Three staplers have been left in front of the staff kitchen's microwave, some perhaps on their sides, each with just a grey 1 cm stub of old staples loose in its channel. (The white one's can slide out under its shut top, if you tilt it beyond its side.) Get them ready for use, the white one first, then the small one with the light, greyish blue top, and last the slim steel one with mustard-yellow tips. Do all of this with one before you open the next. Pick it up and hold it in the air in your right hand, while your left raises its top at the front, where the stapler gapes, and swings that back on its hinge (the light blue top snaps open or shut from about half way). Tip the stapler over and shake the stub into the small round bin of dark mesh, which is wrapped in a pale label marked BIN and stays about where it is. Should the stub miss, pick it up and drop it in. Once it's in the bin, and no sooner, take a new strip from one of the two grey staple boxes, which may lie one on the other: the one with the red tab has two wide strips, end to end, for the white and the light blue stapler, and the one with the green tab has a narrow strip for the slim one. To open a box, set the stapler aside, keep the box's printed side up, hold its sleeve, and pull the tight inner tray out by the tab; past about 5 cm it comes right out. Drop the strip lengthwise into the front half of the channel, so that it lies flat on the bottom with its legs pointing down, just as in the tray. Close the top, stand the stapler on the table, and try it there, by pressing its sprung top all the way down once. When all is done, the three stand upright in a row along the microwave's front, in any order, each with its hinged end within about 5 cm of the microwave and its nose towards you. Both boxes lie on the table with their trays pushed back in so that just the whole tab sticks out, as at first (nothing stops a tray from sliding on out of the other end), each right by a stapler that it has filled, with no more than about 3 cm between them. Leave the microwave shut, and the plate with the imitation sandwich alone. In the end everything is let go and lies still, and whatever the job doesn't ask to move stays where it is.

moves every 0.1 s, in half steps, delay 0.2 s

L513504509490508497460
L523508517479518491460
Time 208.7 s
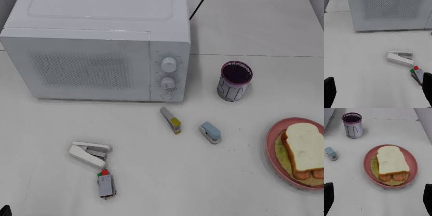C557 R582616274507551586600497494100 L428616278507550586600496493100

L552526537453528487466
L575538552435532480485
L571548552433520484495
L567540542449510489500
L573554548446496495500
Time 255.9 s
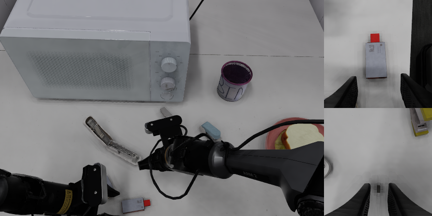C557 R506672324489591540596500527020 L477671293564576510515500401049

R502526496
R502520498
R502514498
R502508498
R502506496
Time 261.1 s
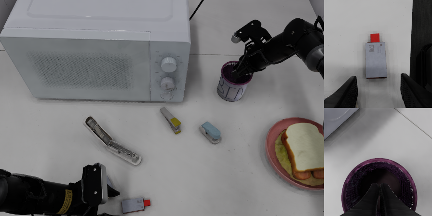C557 R557652384467586539576500565003 L477671293564576510515500401049

R500500500500500500516
hold
hold
hold
hold
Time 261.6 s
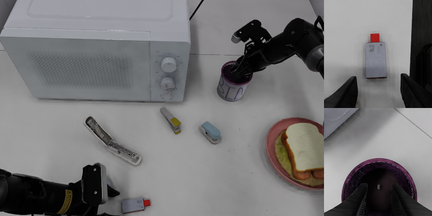C557 R557652384467586539576500565026 L477671293564576510515500401049

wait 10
R500492500
R500482500
R493476488500500498500
R487474479500502494500
R465484444505498480500
R443498413508494467500
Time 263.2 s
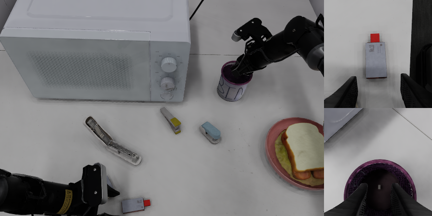C557 R557650384467586538576500565026 L477671293564576510515500401049

R424510394520486461500
R419516391530478458500
R419518393542466465500
R418518395548456473500
R414520395547446489500
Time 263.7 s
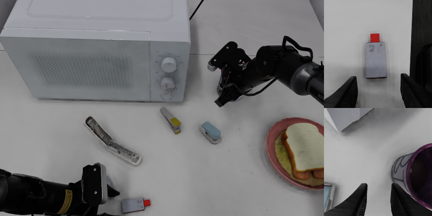C557 R544652363483589542568479570026 L477671293564576510515500401049

R407522393542440503500
R401524388531436520500
R397526384520434531500
R392528376501432542500
R390530366485430547500
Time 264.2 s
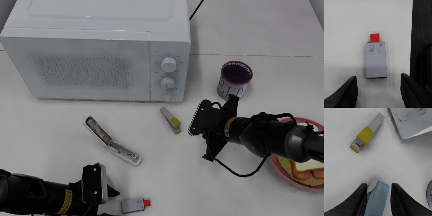C557 R529660339469577556539456581026 L477671293564576510515500401049

R393536358467432550500
R401544354455434547500
R411544355448438539500
R419540359446440533500
R440524395459454524500
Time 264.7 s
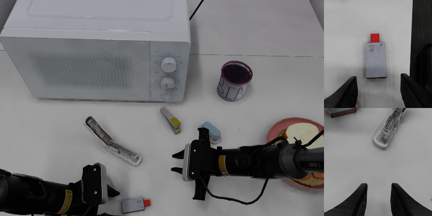C557 R507669312426565517505481598026 L477671293564576510515500401049

R457512422471466518500
R475502451483480511500
R486498469490488507500
R491496479494492504500
R493494480496494504500
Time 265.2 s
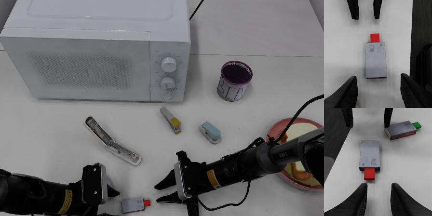C557 R500673300419558491488498599026 L477671293564576510515500401049

R493494480496494504500
R493496480496494504500
R495498482496494502500
R499500488
R502500492
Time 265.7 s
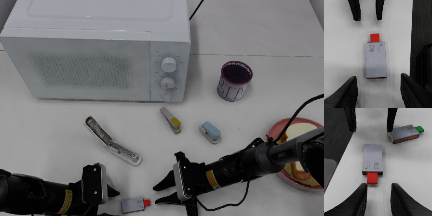C557 R498672299418556489486499599026 L477671293564576510515500401049

hold
hold
hold
R496504498 L504506502
R492506496 L508510506500498500500
R484514495 L517520509
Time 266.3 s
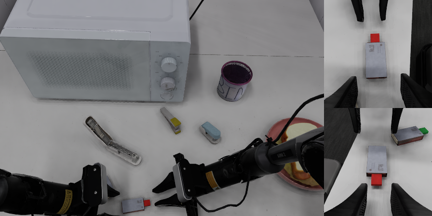C557 R498672298418556488485499599026 L477671293564576510515500401049

R478518495 L525526511500496500500
R476518501 L529528512
R474516506 L531526514
R479512511 L525516513
R483510513 L519506511
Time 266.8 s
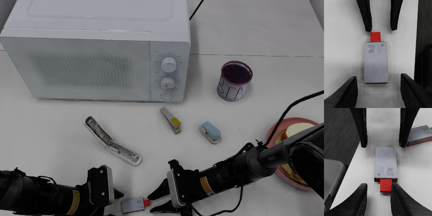C557 R495675294418556485483502599026 L480677293562577510518499402049

R491508515 L515500509
R495506514 L510498507
R497504514 L510498505
R497502514 L508498506
R499502514 L508498506
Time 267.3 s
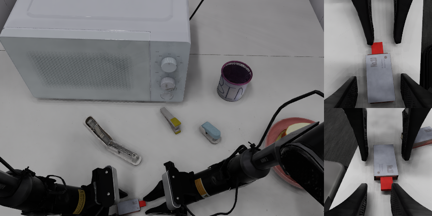C557 R493676294418555485483502599026 L481678294563577511518500402049

R499502514 L506498504
R499502512504500498479 L504498502500500498474
R498502508502500498479 L502500500500500500474
R500502504500500500492 L502500500500500500487
L502500500500500500493
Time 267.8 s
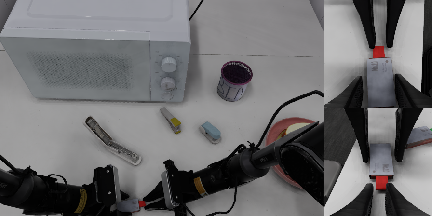C557 R492677296418556487484500599003 L482678295563577511518500402030

L502500500500502500493
L500500500500502500493
hold
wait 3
R500500500500500500527
R500500500500500500527
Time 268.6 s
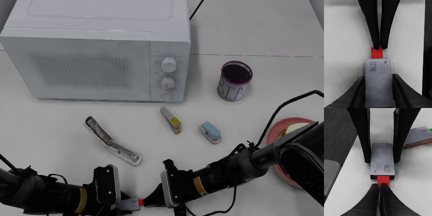C557 R492677296418556486484500599003 L482678295563577511517500402030

R502498498500500500513
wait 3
R506494500
R512490501
R524482503
R534476504
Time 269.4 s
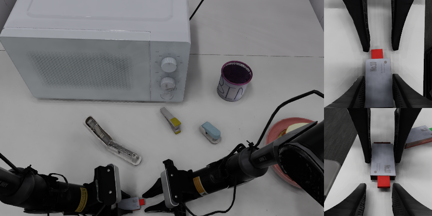C557 R493677296418556487484500599029 L483677295564576511517500401030

R532476500
R524478499
R514484495
R506488494
R502492494
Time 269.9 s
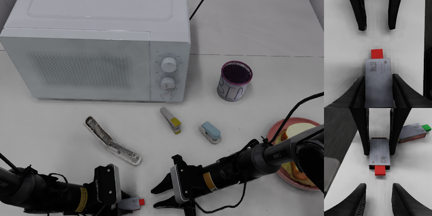C557 R498674298419557487484499599029 L483677295564576511517500401030

R500492494
R500492494
R500492494
R500494494
R500496496
hold
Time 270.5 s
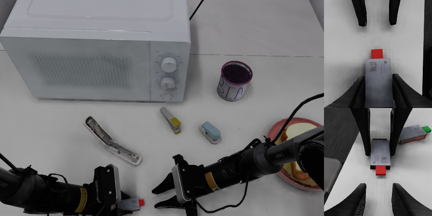C557 R498673297418556487484500599029 L482678295564576511517500401030

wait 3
R496502502
R492502502500498500500
R482504503500496498500
R474506506
R472510504
R474518502502496498500
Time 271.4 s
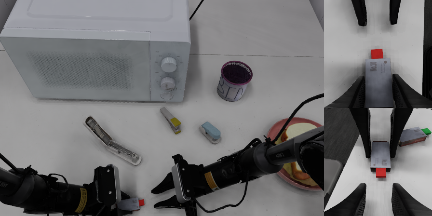C557 R497672297418556486483500599029 L482678295564576511517500401030

R474524500
R472526502
R472526504
R474524506
R480520507
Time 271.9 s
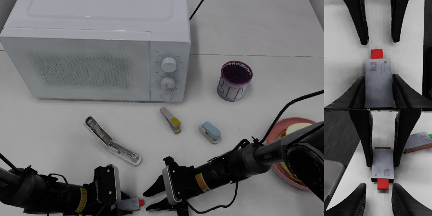C557 R492674296418555483481501598029 L482678295564576511517500401030

R486516507
R492514506
R494512506
R494512508
R496512506
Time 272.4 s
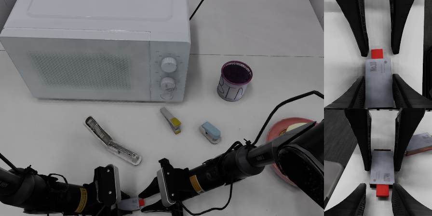C557 R490676296418555484481501598029 L482678295564576511517500401030

R496512506
R496508506
R496504504502500500477
R498502502500500500477
R500502500500500500490
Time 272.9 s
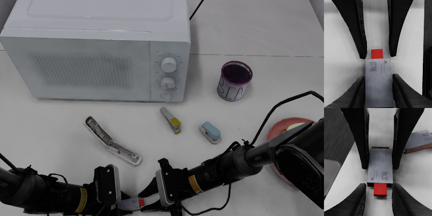C557 R490677296419556484481500598022 L482678295564576511517500401030

R500500500500500500495
R500500500500500500495
R500500500500500500494
hold
hold
hold
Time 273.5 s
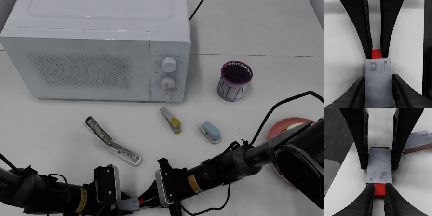C557 R490677296419556484481500598012 L482678295563576511517500401030

hold
R506500502
R510500503
R520502505
R530502504
R540502506
R545502507
R551504509
R557506511 L494506498
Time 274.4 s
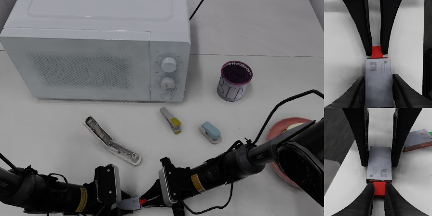C557 R491676297418555484481500598012 L483677295565576511517500401030

R559508513502502494490 L490508497
R559512511502502492490 L484512495500498508490
R553516509502502492490 L480516495501500510490
R536510504502502494490 L486512497500500508490
R520504503 L492506498
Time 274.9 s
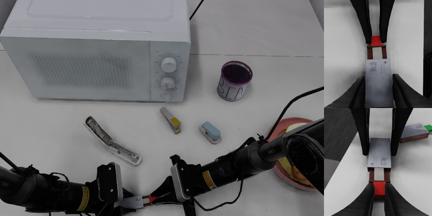C557 R498676298418554483480501598012 L484676295566575511517500401030

R514502503 L494504498
R512500501 L496504500
R512500501 L496502500
R510500501 L496502502
R506500502 L496502502
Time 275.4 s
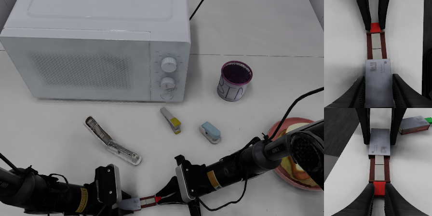C557 R501677299418555484481500598012 L483677295564576511517500401030

hold
hold
hold
hold
R500500500500500500515 L500500500500500500515
R500500498500500500515 L500500500500500500515
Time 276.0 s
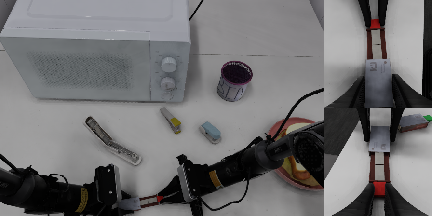C557 R502677299419556484481500598012 L483677295564576511517500401030

R498500498500500500510 L502498500500500498509
R496498496 L506496498
R498500496 L506496498
R498500496 L506496498
R502496498 L502492498
R506492498 L498488498
R516486501 L486474497
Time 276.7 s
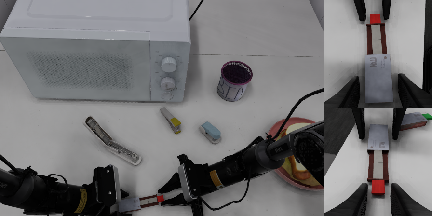C557 R502677299419557485482500598025 L482678295563577511517500402043

R524478505502500500500 L476460495
R514476507520504493500 L468454498504500500500
R498478506537510488500 L464456498506498504500
R487480509559512474500 L453446513529486512500
R483480509574512466500 L443434525549478521500
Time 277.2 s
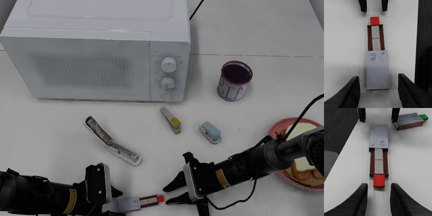C557 R505674299421561492484492598025 L477671294564576513517502401043

R485480511570508458500 L426420534558466529500
R489480511559508452500 L414410541556456531500
R490482509537508452500 L417420545534448526500
R494490506518506469500 L433446526507454516500
R490486507506508472500 L431446520489450513500
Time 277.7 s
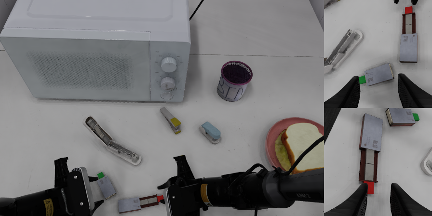C557 R502670300440576524480457588025 L465657299546575548530538412043

R484488503494512472500 L435440514466444504500
R484488501489506483500 L458456506468458498500
R484492497475508483500 L460460500457454491500
R477502491453506491500 L456464507453450483500
R469512486432506498500 L451464511444442475500
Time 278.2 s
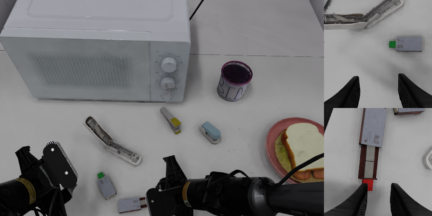C557 R501669300459587528476460589025 L450648303520584550557532424043

R467516484434504508500 L468474508457458477500
R469514484445504513500 L482484505469474482500
R477506491469502510500 L494490504483488489500
R486502499486500507500 L498490506494494494500
R490498503 L502490508
